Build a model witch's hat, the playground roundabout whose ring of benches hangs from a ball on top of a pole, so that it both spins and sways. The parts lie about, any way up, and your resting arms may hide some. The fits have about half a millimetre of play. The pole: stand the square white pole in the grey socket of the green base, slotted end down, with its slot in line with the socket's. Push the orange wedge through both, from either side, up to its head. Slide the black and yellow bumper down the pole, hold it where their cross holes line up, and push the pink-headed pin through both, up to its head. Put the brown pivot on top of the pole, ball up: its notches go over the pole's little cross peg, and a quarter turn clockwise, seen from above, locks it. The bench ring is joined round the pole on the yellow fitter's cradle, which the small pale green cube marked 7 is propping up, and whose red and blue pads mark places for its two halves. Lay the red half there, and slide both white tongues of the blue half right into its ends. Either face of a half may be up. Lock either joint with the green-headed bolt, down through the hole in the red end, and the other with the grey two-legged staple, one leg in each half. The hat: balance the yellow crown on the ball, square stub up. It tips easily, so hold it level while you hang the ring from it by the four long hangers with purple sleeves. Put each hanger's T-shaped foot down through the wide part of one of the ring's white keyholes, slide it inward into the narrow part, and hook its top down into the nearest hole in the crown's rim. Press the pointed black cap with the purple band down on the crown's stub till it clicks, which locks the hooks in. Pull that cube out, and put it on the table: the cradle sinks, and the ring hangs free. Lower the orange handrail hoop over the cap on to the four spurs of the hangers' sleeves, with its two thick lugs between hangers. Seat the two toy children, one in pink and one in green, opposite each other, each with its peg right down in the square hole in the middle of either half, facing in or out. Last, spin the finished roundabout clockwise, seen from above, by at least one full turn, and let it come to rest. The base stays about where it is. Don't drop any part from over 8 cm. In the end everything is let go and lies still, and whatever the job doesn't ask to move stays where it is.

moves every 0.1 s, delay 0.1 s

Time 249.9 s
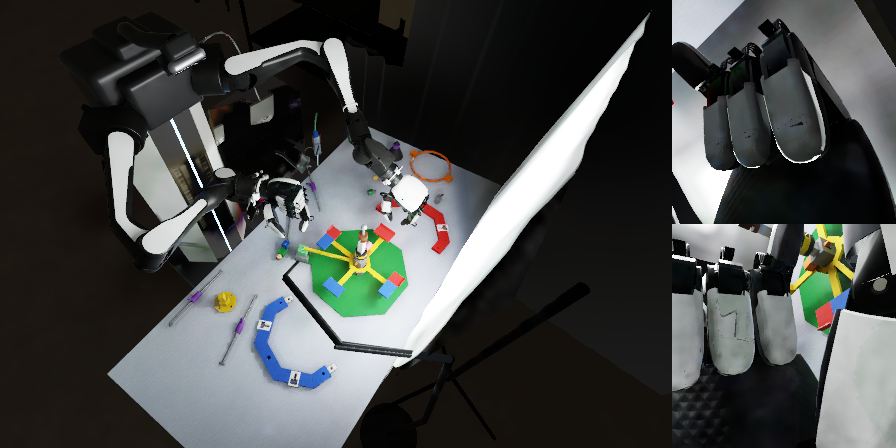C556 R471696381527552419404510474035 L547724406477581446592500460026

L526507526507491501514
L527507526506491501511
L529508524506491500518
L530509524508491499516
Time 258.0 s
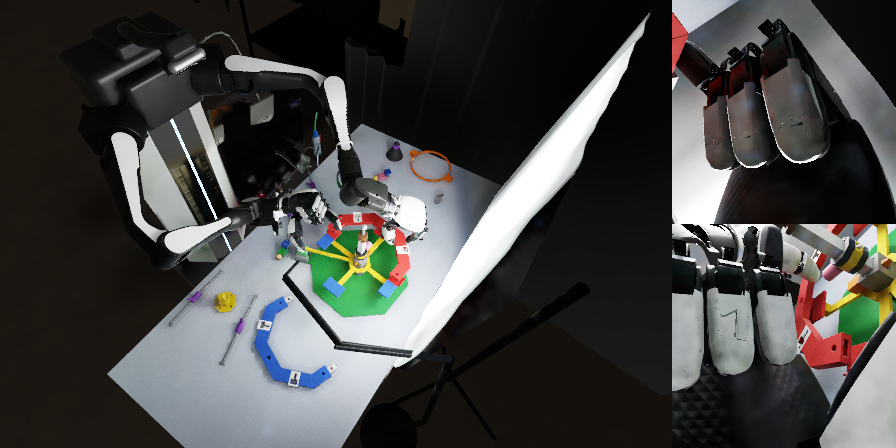C556 R488701380548531418414535463090 L546723387502587450600500505030

L499504497
L501502499
L502499500
L503498501
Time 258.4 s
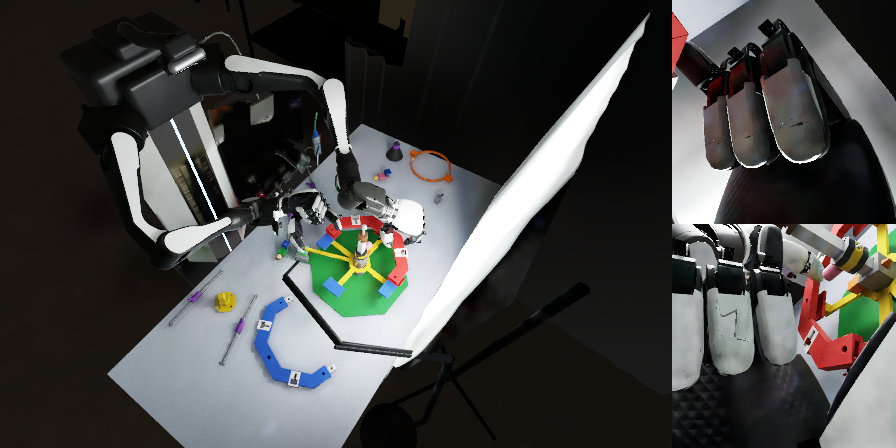C556 R488701380548531418414535463090 L545724386502587450600500505030

L503498500
L502499501
L502499501
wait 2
L500503499
L499505499
L500503500
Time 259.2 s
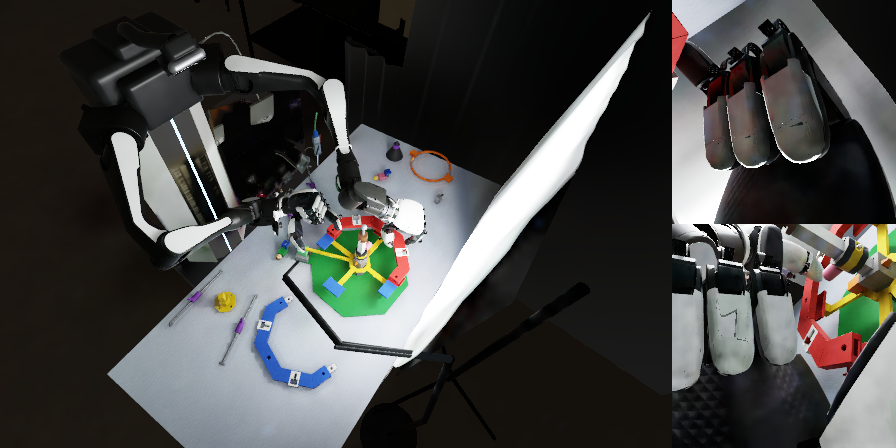C556 R488701380548531418414535463090 L545724386503587450600500505030

L500500500
L500501499
L499505499
L499505499
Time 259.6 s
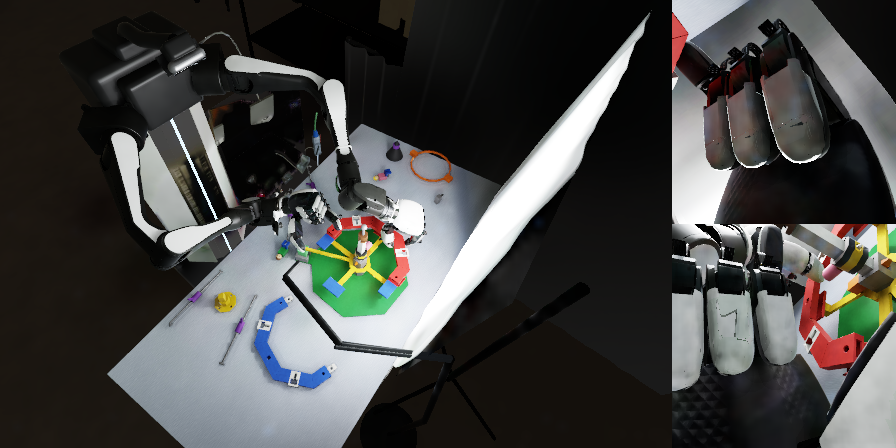C556 R488701380548531418414535463090 L545725386503587450600499506030

L499506499
L499506499
L500505500
L500502500
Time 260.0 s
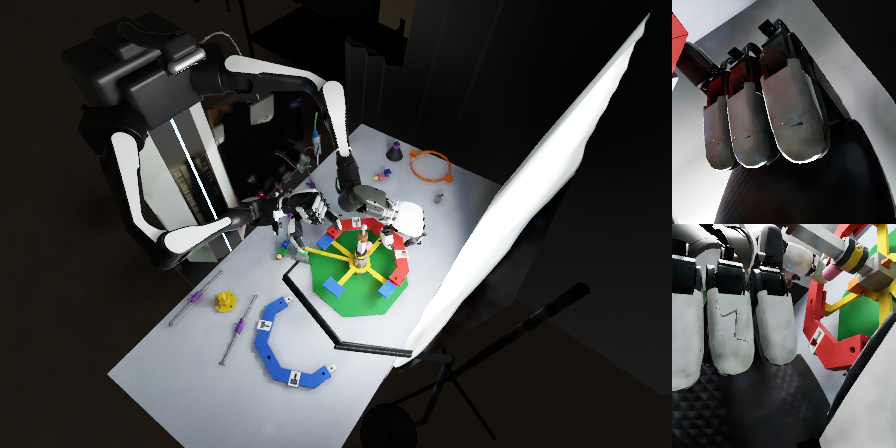C556 R488701380548531418414535463090 L545727386503587450600500506030

hold
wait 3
R492506489503503502500
R483512478506506504500
R485510481505505504500
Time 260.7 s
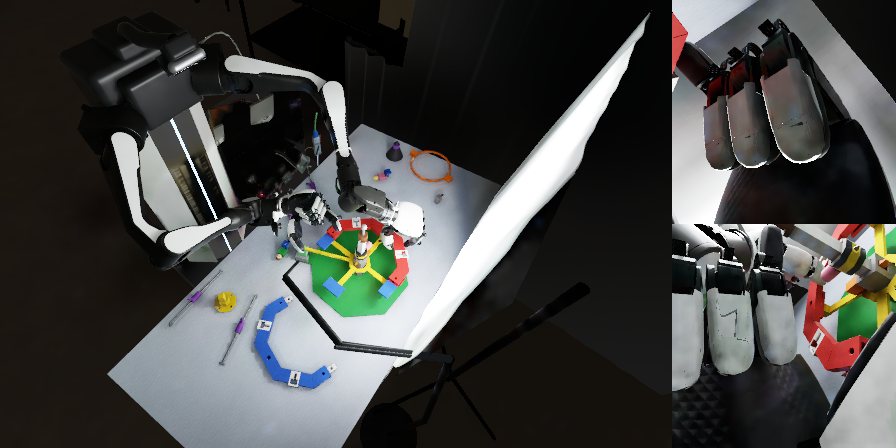C556 R487702378546534418413535465090 L545727386503587450600499505030

R484510479504505504500
R482513475506506505500
R480515473507507505500
R478516470507507505500
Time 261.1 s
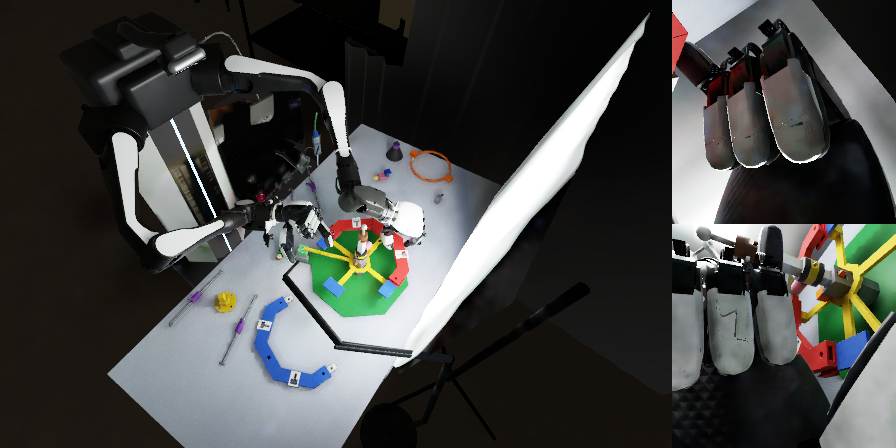C556 R481707370538544418409532475090 L545727386503587451600499505030

R478515471507507505500
R478514471506507506500
R478514471506507506500
R478515470507507506500
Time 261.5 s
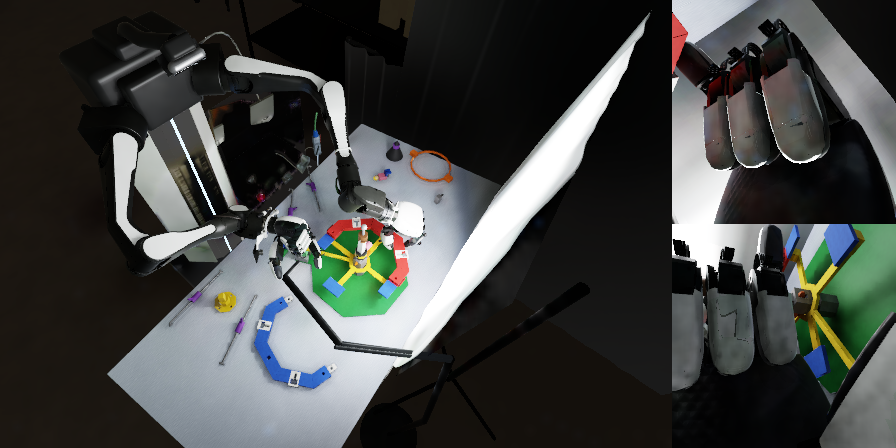C556 R473714360527555421405528487090 L545727386503587451600499505030

R479515471506507506500
R478514471506507506500
R478514471506507506500
R478514471506507506500
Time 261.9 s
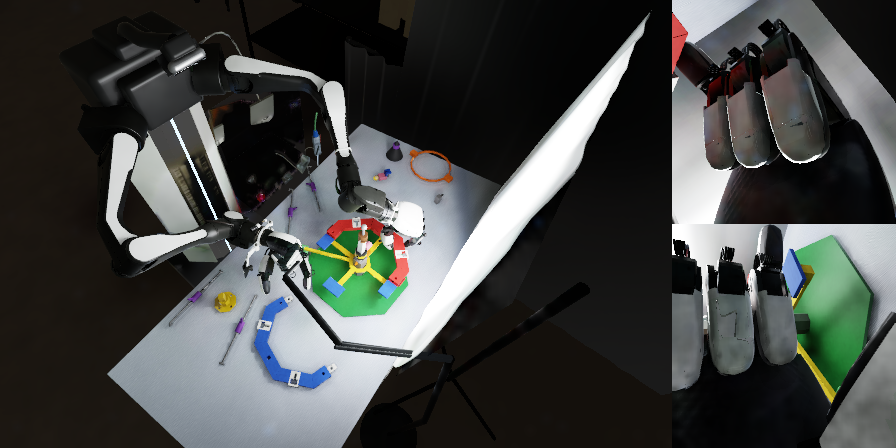C556 R465720350515565426402522499090 L545727386503587451600499505030

R478513469506507506500
R478513468506507506500
R478513468506507506500
R478513468506507506500
